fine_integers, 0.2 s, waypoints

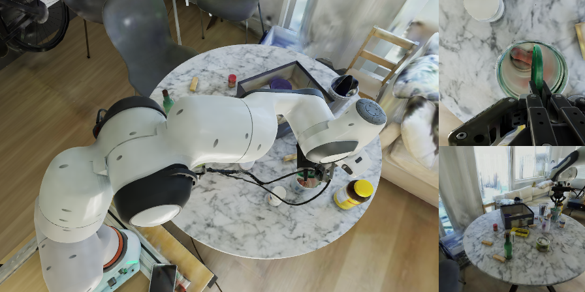R 592 -355 161, -1 1 -100, 87 50 -1, 8. Camera 161 -306 933, 35 29 -89, 64 -77 0
59151,-35499,16066,-15679,-27099,-2,829

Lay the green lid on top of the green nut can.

58900,-34985,21949,-15765,-27098,22,28
